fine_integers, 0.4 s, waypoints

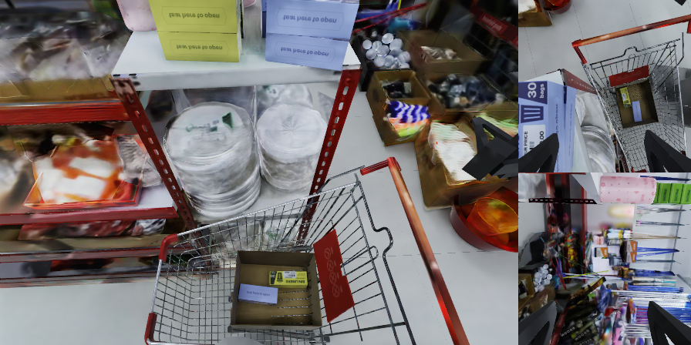R 527 -126 27, 85 53 -1, 1 0 100, 74. L 510 144 153, 12 -50 -86, -99 -14 -6, 68. Base. Head 21 53. Camera 134 79 254, 56 22 -80, 36 -93 -1
52650,-12582,2747,8946,16125,16036,7419,50954,14369,15284,20705,-18354,6249,6842,0,0,0,3701,9171

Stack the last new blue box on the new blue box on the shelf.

52722,-12677,2688,8959,16103,15946,7568,49716,13927,15537,20646,-18396,6629,6908,-1,1,1,3692,9167
